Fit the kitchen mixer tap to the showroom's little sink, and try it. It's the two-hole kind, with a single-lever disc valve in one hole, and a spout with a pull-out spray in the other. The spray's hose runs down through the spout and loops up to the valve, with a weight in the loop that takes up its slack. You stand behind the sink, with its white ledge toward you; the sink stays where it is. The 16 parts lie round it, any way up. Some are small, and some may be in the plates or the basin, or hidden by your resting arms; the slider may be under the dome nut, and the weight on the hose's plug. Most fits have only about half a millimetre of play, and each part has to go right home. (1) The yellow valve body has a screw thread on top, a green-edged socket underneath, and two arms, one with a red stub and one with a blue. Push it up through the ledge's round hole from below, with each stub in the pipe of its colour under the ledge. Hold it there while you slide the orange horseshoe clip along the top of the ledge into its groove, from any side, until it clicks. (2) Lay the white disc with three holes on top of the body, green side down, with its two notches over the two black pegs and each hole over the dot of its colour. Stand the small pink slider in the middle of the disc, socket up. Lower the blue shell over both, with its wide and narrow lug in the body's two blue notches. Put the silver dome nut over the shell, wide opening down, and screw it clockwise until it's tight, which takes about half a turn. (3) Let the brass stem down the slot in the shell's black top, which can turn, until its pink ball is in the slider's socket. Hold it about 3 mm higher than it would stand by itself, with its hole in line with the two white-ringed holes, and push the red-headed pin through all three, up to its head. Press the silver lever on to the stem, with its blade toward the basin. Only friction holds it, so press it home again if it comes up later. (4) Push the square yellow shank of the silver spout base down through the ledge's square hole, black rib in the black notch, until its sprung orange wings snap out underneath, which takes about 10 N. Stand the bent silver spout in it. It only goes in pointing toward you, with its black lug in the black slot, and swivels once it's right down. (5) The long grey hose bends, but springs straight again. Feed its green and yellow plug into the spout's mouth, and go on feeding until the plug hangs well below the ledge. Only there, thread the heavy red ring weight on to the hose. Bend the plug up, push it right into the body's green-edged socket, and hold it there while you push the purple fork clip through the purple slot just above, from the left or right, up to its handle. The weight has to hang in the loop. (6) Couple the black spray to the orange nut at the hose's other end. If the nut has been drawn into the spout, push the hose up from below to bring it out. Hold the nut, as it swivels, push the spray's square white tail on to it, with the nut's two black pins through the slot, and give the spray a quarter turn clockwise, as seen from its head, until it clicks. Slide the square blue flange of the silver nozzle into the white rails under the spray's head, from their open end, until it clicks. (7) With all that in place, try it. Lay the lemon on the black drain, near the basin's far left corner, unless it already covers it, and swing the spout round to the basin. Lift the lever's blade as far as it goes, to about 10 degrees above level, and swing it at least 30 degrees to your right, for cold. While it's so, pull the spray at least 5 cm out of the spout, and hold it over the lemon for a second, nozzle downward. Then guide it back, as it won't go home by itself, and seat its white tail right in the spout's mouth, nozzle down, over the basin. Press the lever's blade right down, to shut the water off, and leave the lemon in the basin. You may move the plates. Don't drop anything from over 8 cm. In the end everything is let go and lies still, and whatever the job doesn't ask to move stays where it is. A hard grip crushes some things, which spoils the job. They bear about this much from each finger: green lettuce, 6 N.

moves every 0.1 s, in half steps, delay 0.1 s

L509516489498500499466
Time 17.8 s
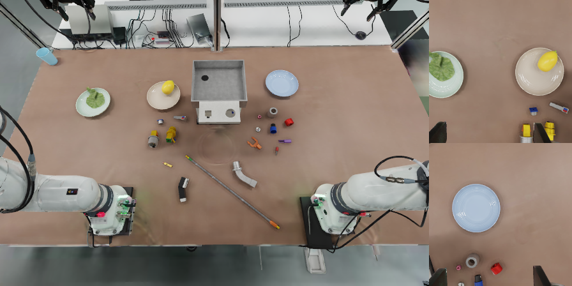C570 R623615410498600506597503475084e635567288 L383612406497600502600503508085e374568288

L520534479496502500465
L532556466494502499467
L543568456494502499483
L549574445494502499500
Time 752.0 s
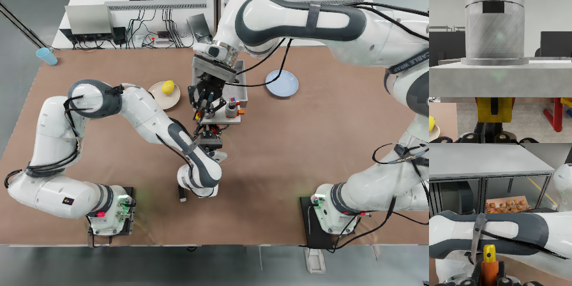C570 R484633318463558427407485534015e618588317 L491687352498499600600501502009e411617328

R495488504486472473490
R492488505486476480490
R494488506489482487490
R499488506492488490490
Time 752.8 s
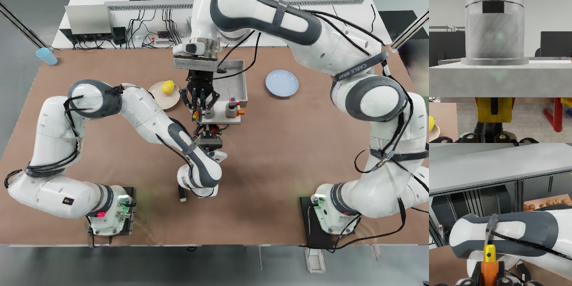C570 R484633318488556418402505518015e597605322 L491687352498499600600501502009e411617328

R504492500
R504492500
R504492500
R504492500
R505492499
R505492499
R505492499
R505492499
R505492499
R505492499
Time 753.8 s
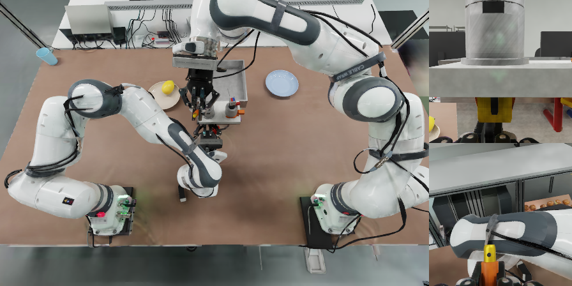C570 R484632318488556418402506518015e596606322 L491687352498499600600501502009e411617328

R503494499
R501494498
R499496497
R499496497
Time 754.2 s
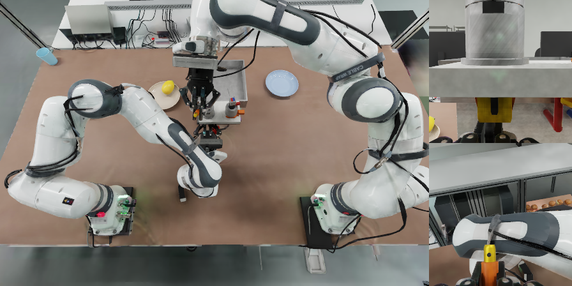C570 R484632318489556418402506517015e595606322 L491687352498499600600501502009e411617328

R499496497
R501496498
R501496498502498501528
R501496498502498501528
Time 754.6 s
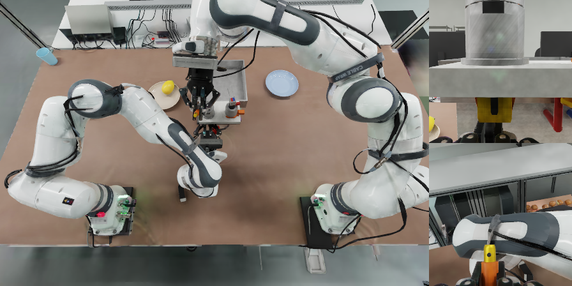C570 R484632318489556418402506517015e595606322 L491687352498499600600501502009e411617328

R499496497502498501528
R499496497500500500518
R501498498499500502507
hold
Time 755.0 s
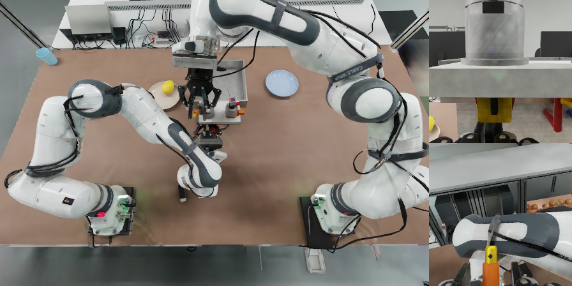C570 R484632318489557418402505517042e595606322 L491687352498499600600501502009e411617328

hold
hold
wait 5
R500498496
R500498496
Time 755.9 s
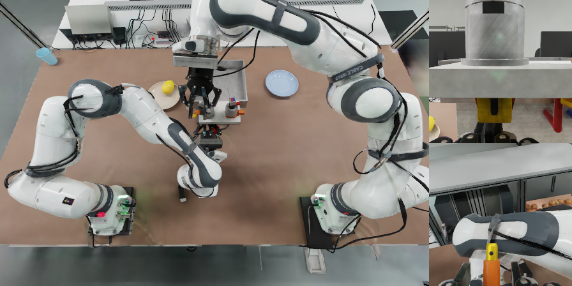C570 R484632319489557418402506517042e595606322 L491687352498499600600501502009e411617328

R499498495
R499498497
R499496497
R499496497
R499496497
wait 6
R500498500501504505500
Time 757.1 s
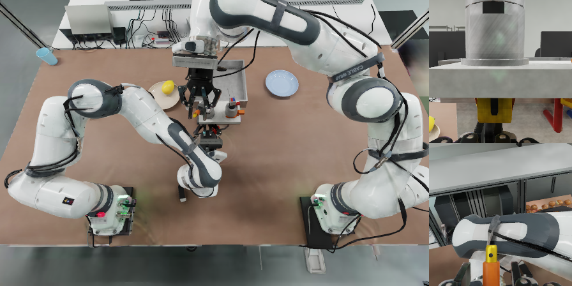C570 R484632318489556418402505517042e596606322 L491687352498499600600501502009e411617328

R500498500504508509500
R502500501509516517500
R508502502513522524500
R515506502517528526500
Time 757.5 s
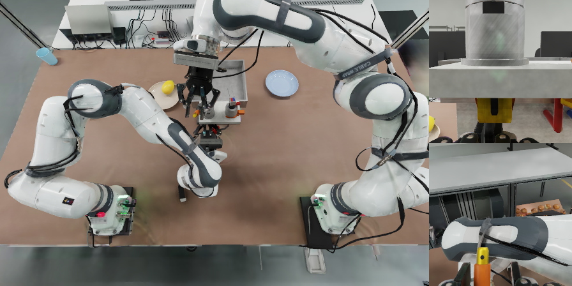C570 R482631319482555418402500521042e599604323 L491687352498499600600501502009e411617328

R522512499520530526500
R524518498520532526500
R520522498520532526500
R516520500520534526500
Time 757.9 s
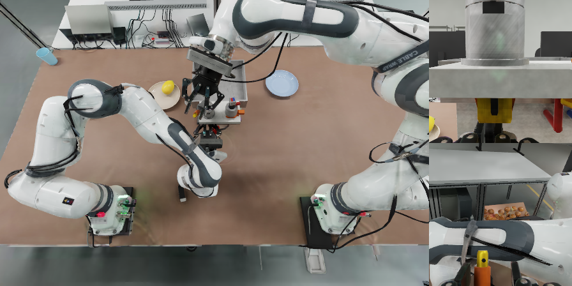C570 R481629319457553427410479537042e619589319 L491687352498499600600501502009e411617328

R512518503520534526500
R510512506520534526500
R509506508521534527500
R507502509520534528500
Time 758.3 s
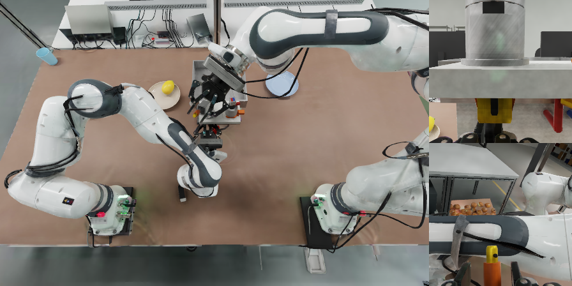C570 R482631319437549440422463551042e631580312 L491687352498499600600501502009e411617328

R504496509517534529500
R501492510517534529500
R497486510515532530500
R494474506510526529500
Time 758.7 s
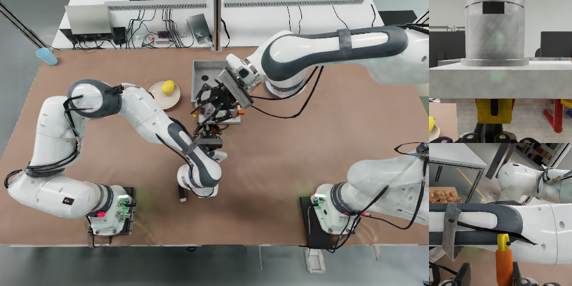C570 R483635320421545459439448560042e640576306 L491687352498499600600501502009e411617328

R492462502506518529500
R491454504501510526500
R490448505498506522500
R488448504496502519500
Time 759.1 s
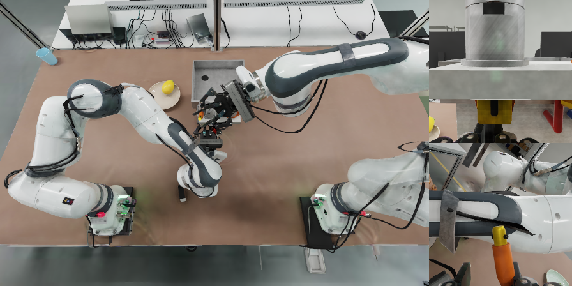C570 R484638321414541471450440563042e645578308 L491687352498499600600501502009e411617328

R486450503495500516500
R485452502497498512500
R483454501497498512500
R482454503498498511500
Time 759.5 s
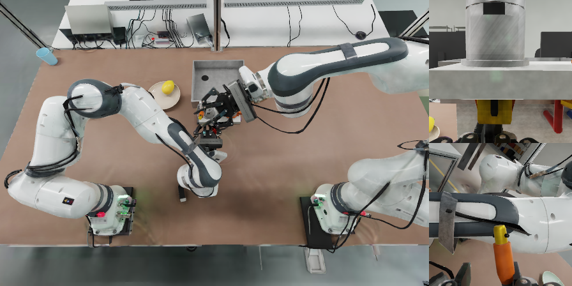C570 R484637321412538471453439564042e647580311 L491687352498499600600501502009e411617328

R482454503498500511500
R482454503498500511500
R483454501498498511500
R483456501498498511500
R483456501498498511500
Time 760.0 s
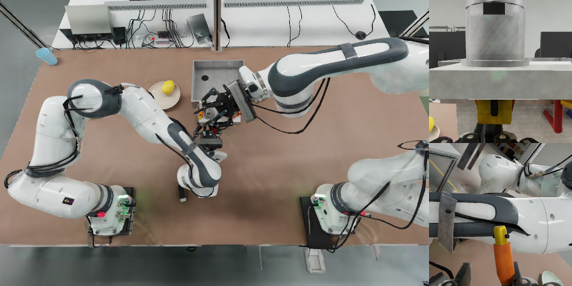C570 R484637321412538472453439564042e647580311 L491687352498499600600501502009e411617328

R483456501498498511500
R483456501498498511500
R482456503498498511500
R484458504497500510500
R485466505498500508500
R487474506499500506500
